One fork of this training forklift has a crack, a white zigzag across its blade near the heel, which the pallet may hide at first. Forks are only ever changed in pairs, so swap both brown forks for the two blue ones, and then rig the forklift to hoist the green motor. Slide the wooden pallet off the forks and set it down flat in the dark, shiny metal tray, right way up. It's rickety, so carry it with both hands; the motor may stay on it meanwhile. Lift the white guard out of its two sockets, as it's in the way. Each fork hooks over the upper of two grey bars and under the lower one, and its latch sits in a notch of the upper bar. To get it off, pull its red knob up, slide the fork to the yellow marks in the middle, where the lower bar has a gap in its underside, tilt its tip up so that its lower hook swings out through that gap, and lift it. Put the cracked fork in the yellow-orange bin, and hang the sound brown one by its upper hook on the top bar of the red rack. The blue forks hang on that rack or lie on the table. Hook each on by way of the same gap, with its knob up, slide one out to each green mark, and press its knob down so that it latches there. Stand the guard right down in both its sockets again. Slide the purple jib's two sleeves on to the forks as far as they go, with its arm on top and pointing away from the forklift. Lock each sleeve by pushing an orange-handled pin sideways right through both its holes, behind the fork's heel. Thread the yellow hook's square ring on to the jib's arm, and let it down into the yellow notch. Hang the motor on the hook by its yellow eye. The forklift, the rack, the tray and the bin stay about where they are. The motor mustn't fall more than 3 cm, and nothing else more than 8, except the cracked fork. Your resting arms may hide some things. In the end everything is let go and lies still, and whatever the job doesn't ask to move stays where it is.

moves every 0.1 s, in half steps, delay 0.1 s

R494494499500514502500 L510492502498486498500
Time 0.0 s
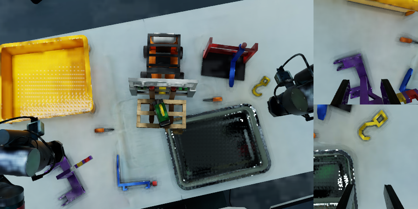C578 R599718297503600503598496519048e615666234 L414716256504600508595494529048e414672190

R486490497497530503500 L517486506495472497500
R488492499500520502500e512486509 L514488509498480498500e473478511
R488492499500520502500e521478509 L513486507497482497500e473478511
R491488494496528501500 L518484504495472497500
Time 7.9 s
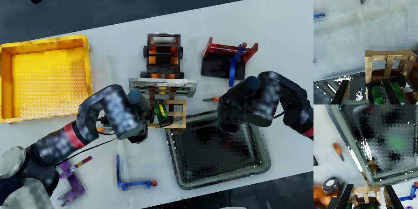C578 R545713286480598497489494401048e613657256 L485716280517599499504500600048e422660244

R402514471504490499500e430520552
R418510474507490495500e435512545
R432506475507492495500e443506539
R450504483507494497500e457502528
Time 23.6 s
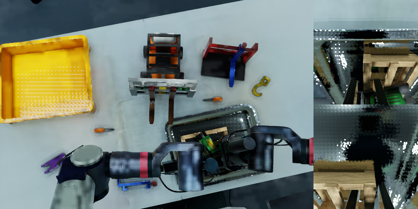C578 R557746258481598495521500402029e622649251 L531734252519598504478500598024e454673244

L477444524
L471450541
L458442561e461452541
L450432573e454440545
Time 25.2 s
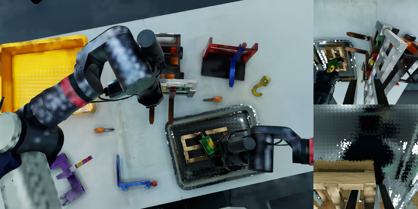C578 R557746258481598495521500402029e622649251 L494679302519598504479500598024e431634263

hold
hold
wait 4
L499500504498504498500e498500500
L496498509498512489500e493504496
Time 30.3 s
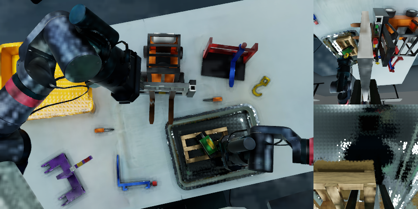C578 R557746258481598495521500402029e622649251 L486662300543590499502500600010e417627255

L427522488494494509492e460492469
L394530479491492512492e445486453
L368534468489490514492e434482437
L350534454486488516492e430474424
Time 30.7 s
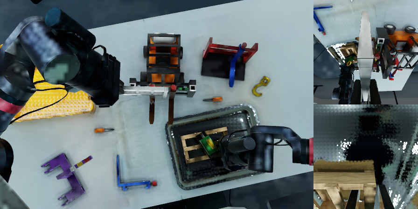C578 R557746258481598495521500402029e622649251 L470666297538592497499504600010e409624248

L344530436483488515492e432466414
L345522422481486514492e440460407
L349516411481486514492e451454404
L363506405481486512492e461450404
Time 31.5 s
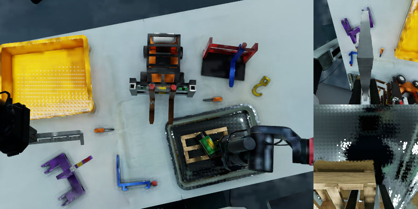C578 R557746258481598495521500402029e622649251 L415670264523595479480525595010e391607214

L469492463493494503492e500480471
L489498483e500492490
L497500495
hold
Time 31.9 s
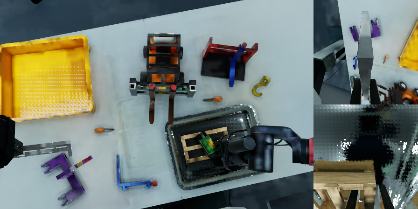C578 R557746258481598495521500402029e622648252 L410669258523595477476529593010e391603209

hold
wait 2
R507460504
R515418505
R518416510
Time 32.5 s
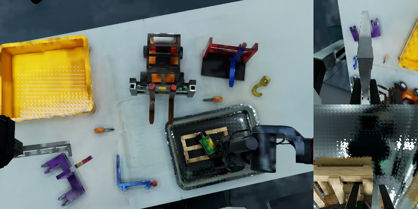C578 R558740258481598495521499402029e623645252 L410669258523595477476529593010e391603209

R514432509
R504452509
R496468511
R475466519
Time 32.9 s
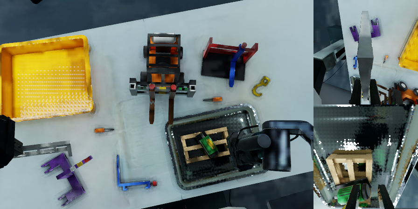C578 R559728259481598495521499402029e626634254 L410669258523595477476529593010e391603209

R461456529
R441446538
R432440543
R455462527
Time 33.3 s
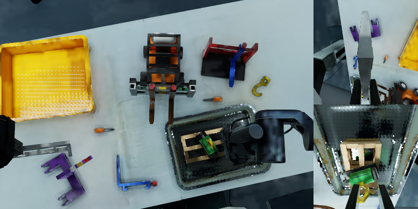C578 R551718265482598495521498402029e623635259 L410669258523595477476529593010e391603209

R483486511
hold
hold
hold
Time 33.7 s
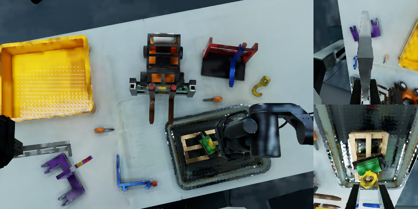C578 R547715267481598495521500402029e620636263 L410669258523595477476529593010e391603209

R495500503502498500500e497502503
R485502513504492501500e487510512
R470502526508482500500e474518525
R455502539513474499500e457524538
R439498548515466499500e442526549
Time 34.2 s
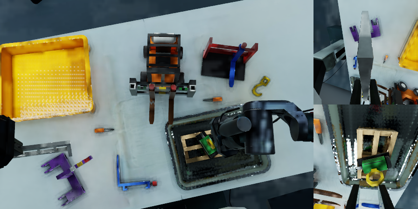C578 R543715271482598498530504405029e616638266 L410669258523595477476529593010e391603209

R425494554519458496500e426524558
R417488556522452492500e409516564
R408480558527448489500e396504568
R404470559530446484500e384490565
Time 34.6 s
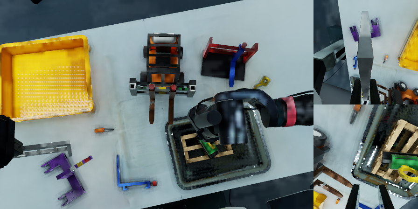C578 R528714282486599507560514421029e600642278 L410669258523595477476529593010e391603209

R402462557533442480500e375476559
R404452555538442477500e373462549
R411444553540446474500e376452535
R417440546538450473500e381446522
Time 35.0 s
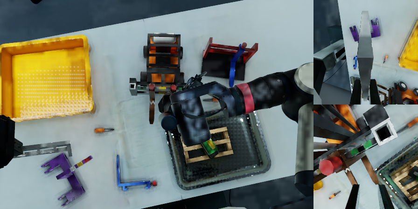C578 R509705294495596527589517457029e575637289 L410669258523595477476529593010e391603209

R426438541538456473500e392444510
R437440536536464475500e406446500
R449446528531470478500e424454494
R463456521524478483500e444466492
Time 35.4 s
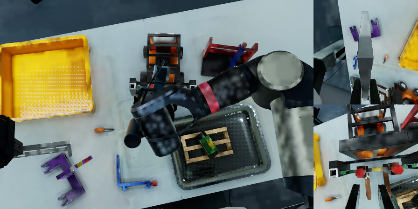C578 R495693302500586551599506490029e555626291 L410669258523595477476529593010e391603209

R479474512514488491500e466480495
R491490504507496497500e486492497
hold
hold
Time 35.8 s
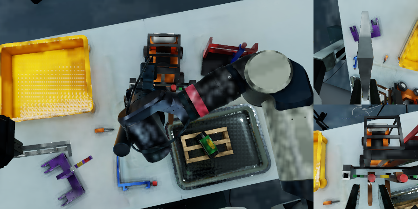C578 R491689303501581558600500498029e548623290 L410669258523595477476529593010e391603209

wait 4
R502522511498500500500e504510501
R510560531494500501500e516528501
R516570532492500498500e520534500
R517538518e512518501
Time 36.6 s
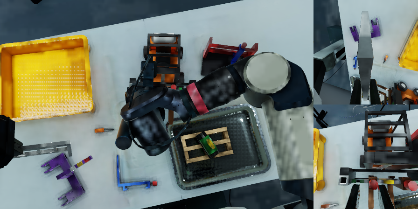C578 R491696307500582557600501499029e549625290 L410669258523595477476529593010e391603209

R505510503
hold
hold
hold
R502500500500500500471
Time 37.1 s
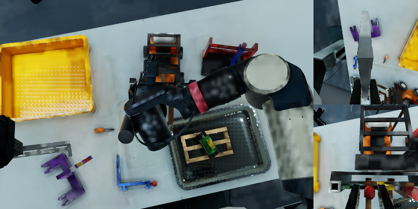C578 R492699308501583556600500498029e551627290 L410669258523595477476529593010e391603209

R500500500500500500471
R500500500500500500485
R500500500500500500485
R500500500500500500485
R500490500
R500482502498500502490
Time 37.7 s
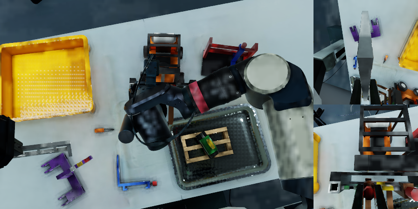C578 R493698309502583556600500498016e551627291 L410669258523595477476529593010e391603209

R498484502
R498494502
hold
hold
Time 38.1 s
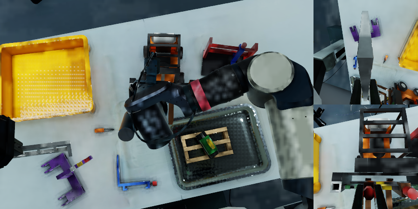C578 R492697309501584555600500498016e552626291 L410669258523595477476529593010e391603209

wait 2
R508498500
R516498499
R520500500
R523500499
R523500499
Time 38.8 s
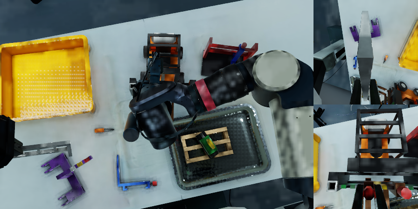C578 R495696309500584555600501498016e554625291 L410669258523595477476529593010e391603209

R522500501
R524502501e514486503
R524502501e514484503
R512498501
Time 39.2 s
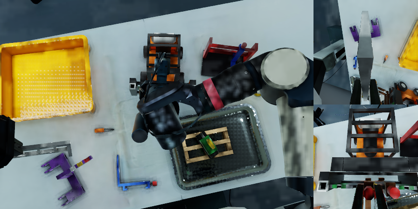C578 R500696309501584555600501498016e558624292 L410669258523595477476529593010e391603209

hold
hold
hold
R502500500494500499490
R502500502488500499490
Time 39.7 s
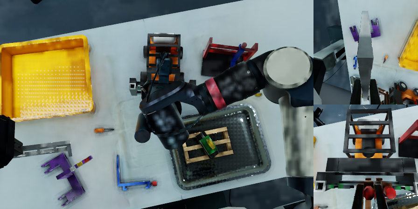C578 R501696309501584554600500498016e559622292 L410669258523595477476529593010e391603209

R501500504485502501490
R501502504485502501490
R501502506482500500490
R500500508477500501490
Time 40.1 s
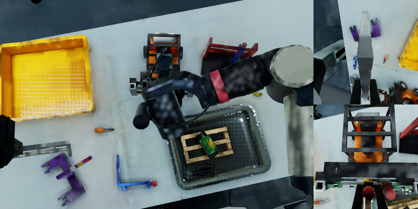C578 R501696309501589545600500499016e561621293 L410669258523595477476529593010e391603209

R501498506481502502490
R501498506487502501490
R501492506492502500490
R502486509492502500490
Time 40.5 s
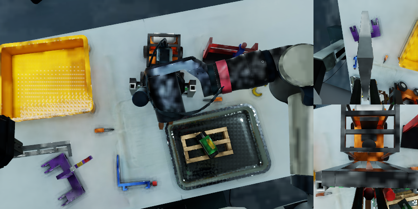C578 R501696310500594533600500498016e563620293 L410669258523595477476529593010e391603209

R499468494
R498454479
R492452472
R489456475
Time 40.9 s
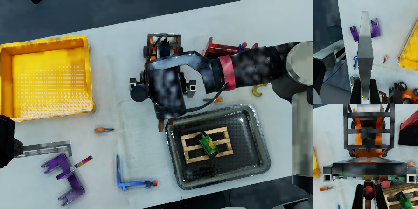C578 R501689307501595531600500498016e563617293 L410669258523595477476529593010e391603209

R467450471
R446444466
R429436460
R423432457
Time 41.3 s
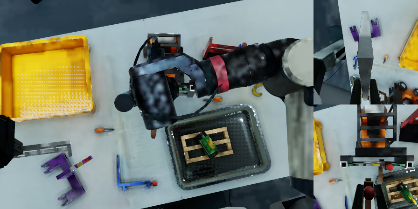C578 R493678301501595531600500497016e556611292 L410669258523595477476529593010e391603209

R419430456
R421430457
R424430455
R424430455
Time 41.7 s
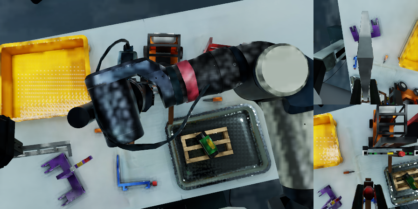C578 R475662291501595531600500497016e540604286 L410669258523595477476529593010e391603209

R454460474
R486490491
hold
hold
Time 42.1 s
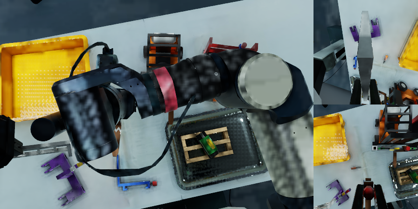C578 R470657288500595531600501498016e533601282 L410669258523595477476529593010e391603209

hold
R500502502e498502500
R494506509504502501490e496504499
R488512520507504506490e496510501
R481518531509504508490e498516502
R479524541512506509490e497520503
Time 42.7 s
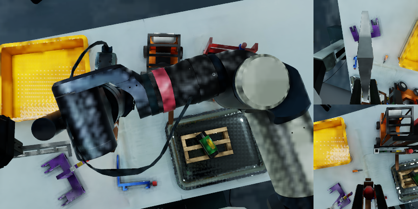C578 R468658291498594534600503496016e532603282 L410669258523595477476529593010e391603209

R474528548516506512490e495524503
R472530555517506514490e495526503
R471532561519506514490e497530503
R470532565521504515490e495534503
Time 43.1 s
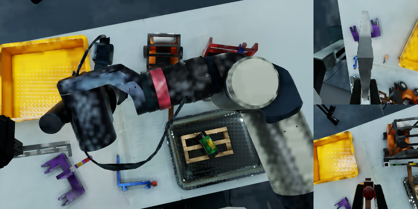C578 R462663302491588546599514493016e531607283 L410669258523595477476529593010e391603209

R469534567525502516490e496538501
R469532569528500514490e496540501
R470532565528496514490e494542499
R468530563530494514490e496544499
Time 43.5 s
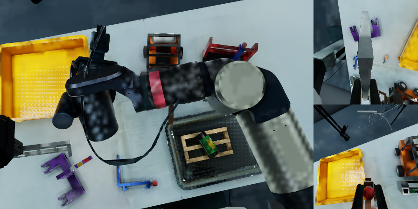C578 R455669317482575563596526497016e530615283 L410669258523595477476529593010e391603209

R469528559530492513490e495546497
R467528548530488511490e495546495
R467528538531484509490e497546493
R466528527531480507490e498546491
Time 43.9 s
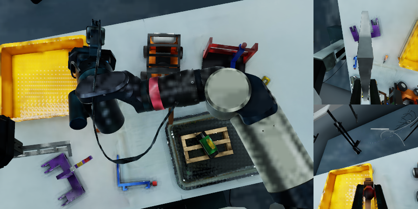C578 R448674329469556577593535512016e530624282 L410669258523595477476529593010e391603209

R466528517529478506490e500546492
R464530505528474504490e500544490
R463532492529472500490e501544488
R463534480527470498490e499544485
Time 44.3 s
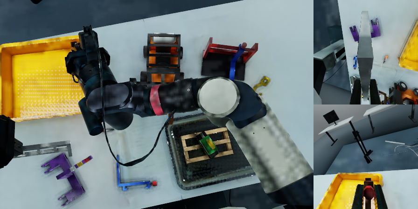C578 R440679332453536580587533536016e530633280 L410669258523595477476529593010e391603209

R465538470523468497490e501540486
R469540465522468494490e501538486
R470544457520470494490e501538484
R472546451518470494490e499536484
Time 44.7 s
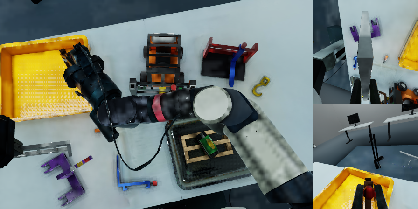C578 R432686325435524573576522561016e530642278 L410669258523595477476529593010e391603209

R476546448516470491490e501530484
R482544449514474491490e501528486
R486544452512476490490e501524486
R487540454510478492490e501522488
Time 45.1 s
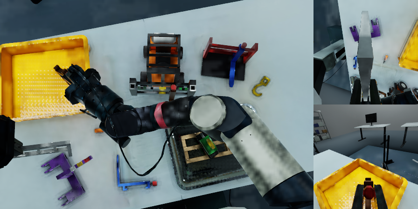C578 R427695315422520560562509578016e530648275 L410669258523595477476529593010e391603209

R492534461510482492490e502518490
R495528466508484493490e502514492
R495522474505488495490e501510494
R499514487503494497490e499506496
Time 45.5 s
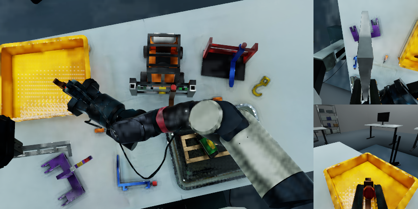C578 R425701307416521551552501586016e531651273 L410669258523595477476529593010e391603209

R499506494e498502498
hold
hold
hold
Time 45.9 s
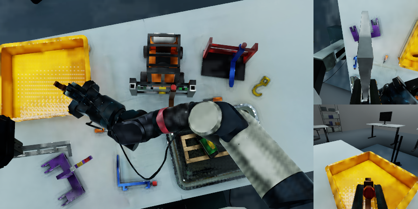C578 R425703306416521549550500586016e531651273 L410669258523595477476529593010e391603209

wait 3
R514474472500500500515
R528448445500500500515
R518462465498500502511
R506490493e513504505
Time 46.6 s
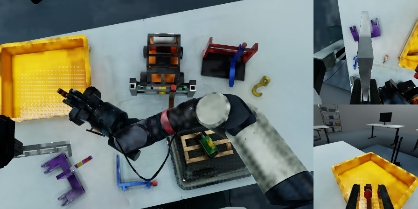C578 R428697299416521549550499586028e534649277 L410669258523595477476529593010e391603209

R503500505e508508500
R503502503
hold
hold
